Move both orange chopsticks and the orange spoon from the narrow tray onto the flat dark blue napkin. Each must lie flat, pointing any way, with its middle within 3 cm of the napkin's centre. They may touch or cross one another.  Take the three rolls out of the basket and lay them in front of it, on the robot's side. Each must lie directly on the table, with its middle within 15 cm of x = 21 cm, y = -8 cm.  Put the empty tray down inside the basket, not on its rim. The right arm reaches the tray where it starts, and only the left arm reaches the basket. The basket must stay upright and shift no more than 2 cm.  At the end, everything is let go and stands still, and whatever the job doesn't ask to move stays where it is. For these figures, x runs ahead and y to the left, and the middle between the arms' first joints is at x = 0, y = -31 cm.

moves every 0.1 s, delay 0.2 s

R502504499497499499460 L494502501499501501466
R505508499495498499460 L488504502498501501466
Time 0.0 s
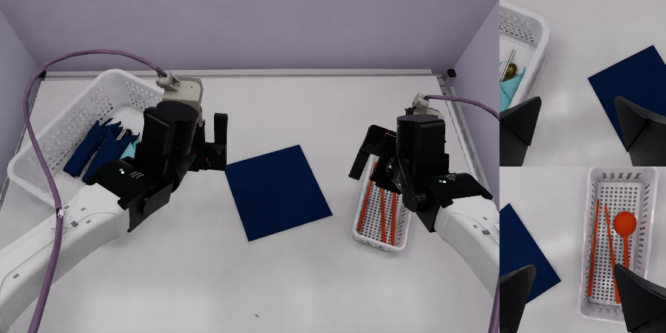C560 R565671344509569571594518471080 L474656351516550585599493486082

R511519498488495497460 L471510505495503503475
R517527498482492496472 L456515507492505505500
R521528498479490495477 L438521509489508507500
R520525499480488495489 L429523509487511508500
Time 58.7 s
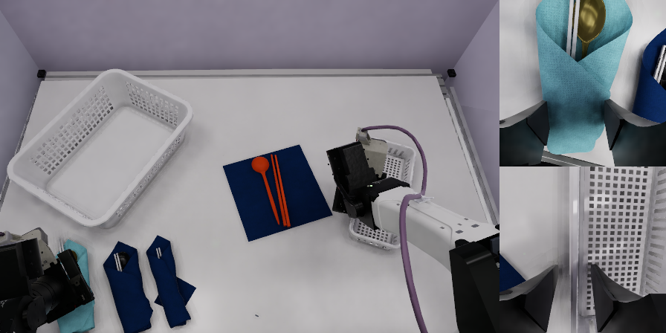C560 R560699339531578555594486468036 L412700289485588544588491547055

R500500500500500500464 L500501501
R500500500500500500464 L500502501
R500500500500500500478 L500502500500500500517
L501502500499500500517
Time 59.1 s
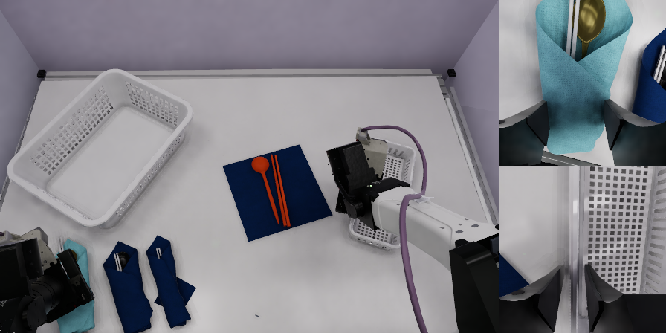C560 R560699339531578555594486467003 L412700289485588545588491547055

L501501499499500500517
L500501500
L499495499
L499489499499501499500
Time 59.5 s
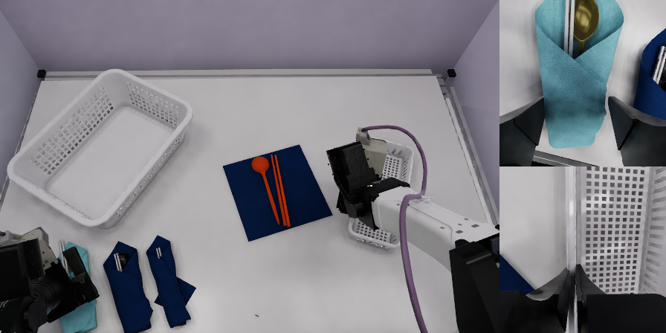C560 R560699339531578555594486467003 L412700289485588545588491547071

R500493500 L504470503500505499500
R500487500 L510452508501509499500
R496468499500496500498 L525436520503521498474
R491450499500493500498 L539432525502532498474
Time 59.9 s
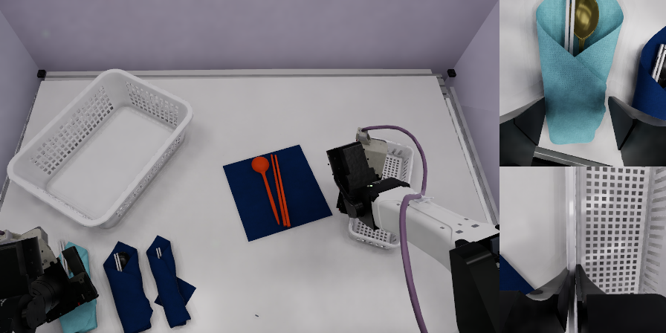C560 R560699339531578554594486468003 L412695290485588545588491546071

R478433498502481501498 L551441528500541497481
R468426496503470500498 L556448529499546496500
R460438488501459499498 L557459529498548496500
R457452485499453498497 L557462529500550496500
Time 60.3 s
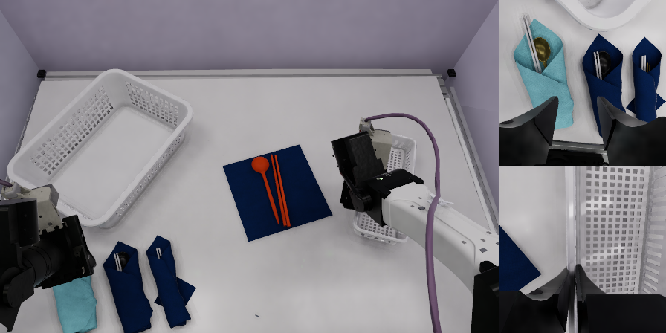C560 R557684338523578559597488478003 L424674303503585553598488514046

R457467485498450497497 L558461530503551496500
R456475486498448498497 L559462531504552495500
R454477487500446499497 L559465531504553495500
R453476489502446500497 L559468530504553495500
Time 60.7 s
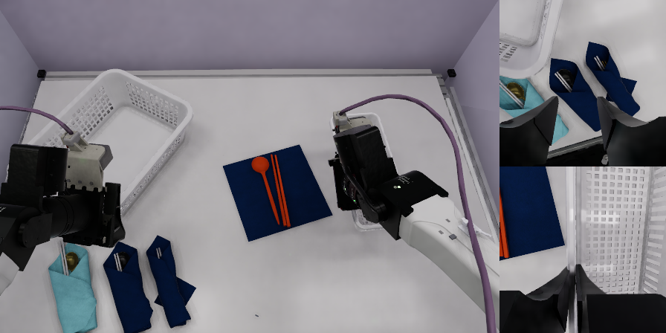C560 R546673332497579561597487521003 L441664315528584546594486469046

R451475490503445501497 L556471526504550495500
R451475490504445502497 L553473522504548495500
R451478489504444503497 L547476516502542495500
R450482487503444503497 L542478511501538495500
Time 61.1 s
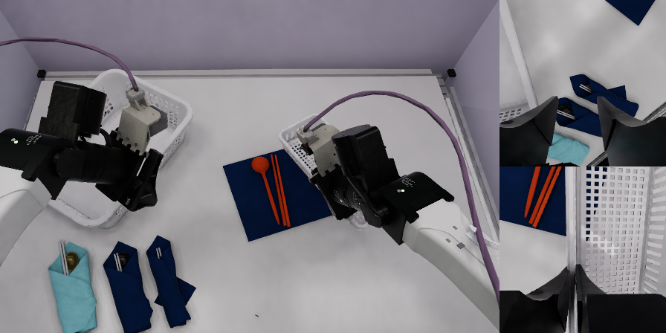C560 R535669328470580551576487564003 L457656329548581533570487430046

R450488485502444503497 L534483505500532495500
R449492483501444502497 L529485500499527495500
R451494482501447503497 L521488494498521496500
R454494481501450503497 L517489492497517496500
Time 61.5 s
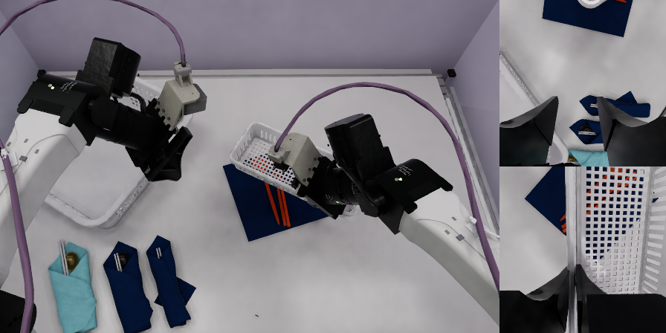C560 R523666325449580532537487592003 L468651337557580520547489412046

R458494482501456504497 L513492490497513496500
R462495483500461504497 L510493489497510496500
R468496485499467504497 L512499495500507495500
R472496486499472504497 L515503502503505494500
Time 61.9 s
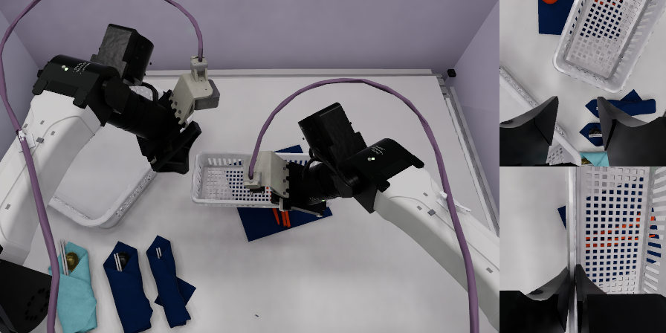C560 R512665321440580509497487599003 L471650338559580515537489408046

R478496488498479504497 L518515502503505494500
R482496489498484504497 L520527499502504494500
R485496492498489504497 L517525493500504495500
R488496495498492504497 L515516490500503495500
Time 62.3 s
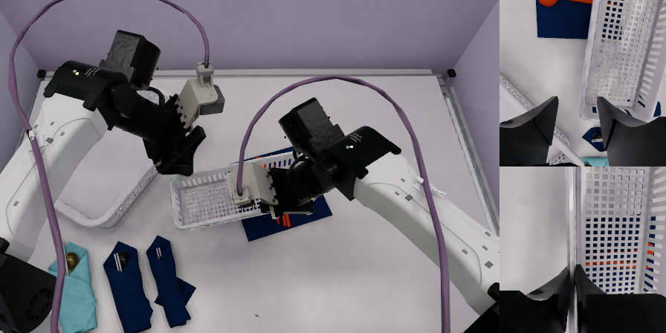C560 R507665318440580496477487596003 L473658338559580513535489407046

R489497496498494504497 L512502492502503494500
R489496497498495504497 L509497492502502494500
R489496498498496504497 L507493491501502495500
R490497498498496504497 L507491490500502495500
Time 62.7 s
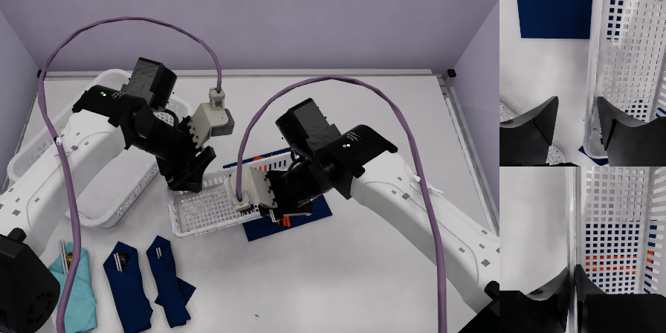C560 R507665317440580494473487595003 L475667336558581510534487407046

R493498498498498503497 L507488491500502495500
R496499498 L506488491500502495500
R498498499 L505487492500502495500
R499498500 L505487492500502495500
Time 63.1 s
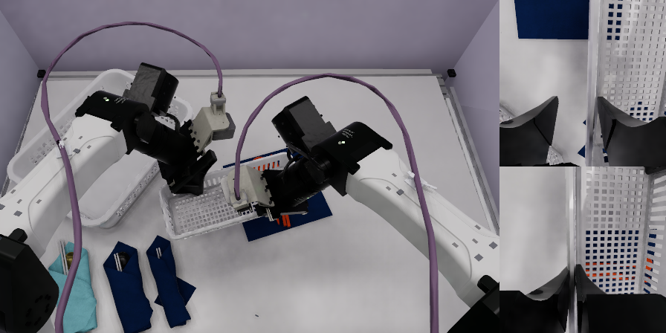C560 R504665317438578491471488595003 L475668336559580510534487407046

R499498501 L505487492500502495500
R499498501 L505487492500502495500
R499498501 L505488492500502496500
L504491494500502497500
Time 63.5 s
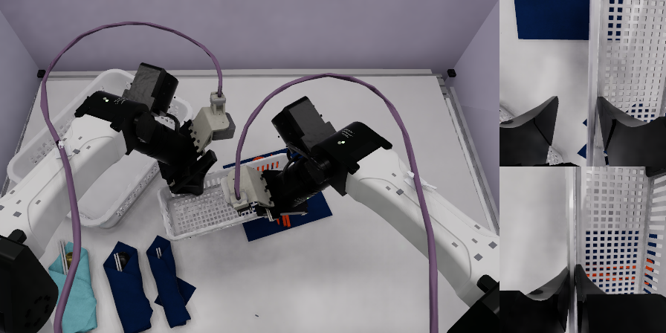C560 R504664317437577490471488595003 L476667336560580510534487407046

L503496495
R501501501 L501500496
R502501501 L499502498
R502501501 L499502498
